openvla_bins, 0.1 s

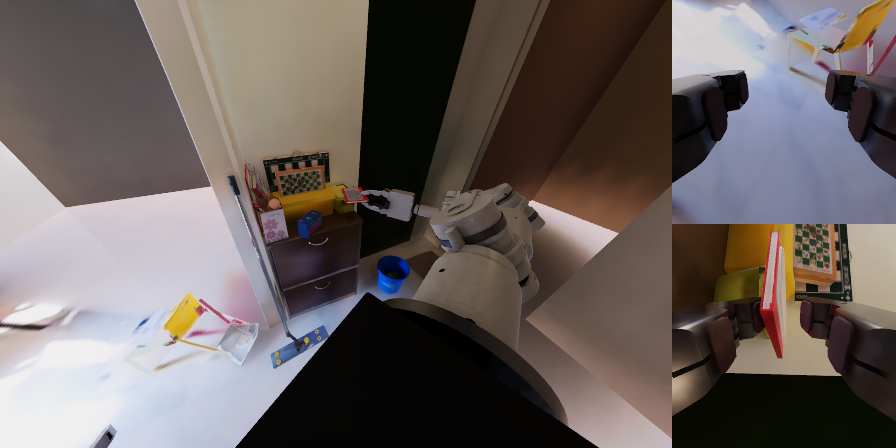R 165 -162 1117, -83 -28 48, -2 -84 -54, 51. L -778 707 580, -55 27 79, 64 -47 61, 102. Base. Head -50 36. Camera 670, -1 -81 -58

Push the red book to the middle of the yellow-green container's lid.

128 128 128 128 128 128 127 128 128 128 128 128 128 255 128 128 128 128 128
